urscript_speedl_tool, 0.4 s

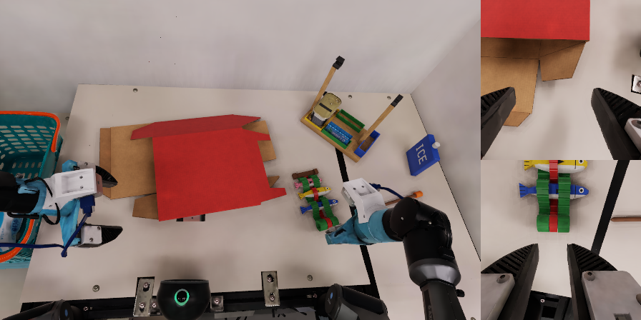R 306 642 173, -5 98 19, 96 -1 30, 35. L -212 622 207, 58 79 19, 25 5 -97, 92. Camera 711, 9 88 47, 99 -10 0

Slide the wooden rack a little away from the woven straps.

speedl(in_tool([0.021, 0.040, -0.002, -0.16, 0.02, 0.14]), a=5) # right
rq_move(176) # right
speedl(in_tool([0.000, 0.000, 0.000, 0.00, 0.00, 0.00]), a=5) # left
rq_move(0) # left
